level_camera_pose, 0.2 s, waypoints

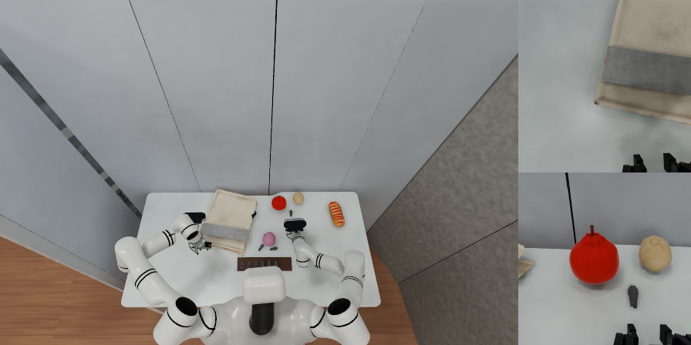R 162 1349 568, -1 70 72, 100 0 2, 31. L -268 1272 418, 0 99 11, 100 0 0, 28. Camera 1403, -1 84 55, 100 1 0
R541837392499570572600500502031 L433818354500599511600500500028

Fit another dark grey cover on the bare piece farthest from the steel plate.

R540837392499570572600500501032
